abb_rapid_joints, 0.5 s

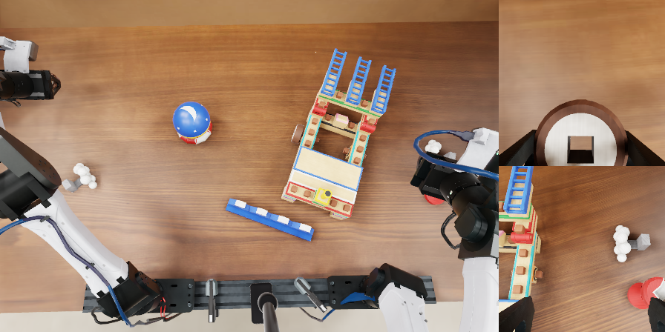R joints -24 48 47 -46 -4 -3, 237 -344 213, 64 -22 -74, -33 -94 0, 76. L joints 35 142 126 -48 21 33, 512 536 82, 55 -7 -84, -7 -100 4, 51. Camera 61 29 780, 30 -1 -95, -2 -100 0
T_ROB_R: MoveAbsJ [-24.3,48.3,46.6,-45.7,-4.2,-3.4], vmax, fine, tool0;
T_ROB_R: g_MoveTo 76.1;
T_ROB_L: MoveAbsJ [35.2,142.4,126.3,-47.7,20.9,33.4], vmax, fine, tool0;
T_ROB_L: g_MoveTo 50.9;

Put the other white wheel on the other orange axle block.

T_ROB_R: MoveAbsJ [-17.9,48.0,42.6,-39.2,-8.1,-6.6], vmax, fine, tool0;
T_ROB_R: g_MoveTo 75.6;
T_ROB_L: MoveAbsJ [30.6,136.6,120.1,-44.8,26.0,27.3], vmax, fine, tool0;
T_ROB_L: g_MoveTo 10.3;
